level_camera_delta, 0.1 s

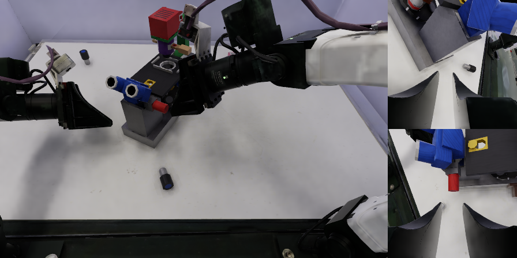R -20 329 343, -83 51 22, 43 33 84, 35. L -199 398 361, 94 19 28, 33 -66 -67, 23. Camera 483, 2 76 65, 100 -3 0

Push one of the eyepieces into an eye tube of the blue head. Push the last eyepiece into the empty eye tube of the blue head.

R495475500496502497510 L484487506500497507522
